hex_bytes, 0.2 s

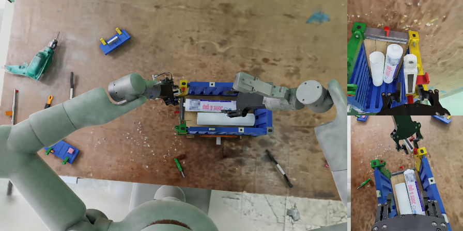R 169 845 142, -67 73 8, 20 8 98, 55. L 5 944 193, 51 85 12, -23 1 97, 31. Camera 1150, 0 99 12, 100 0 0

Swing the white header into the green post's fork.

8008008008008008003857FC80381980080080091C
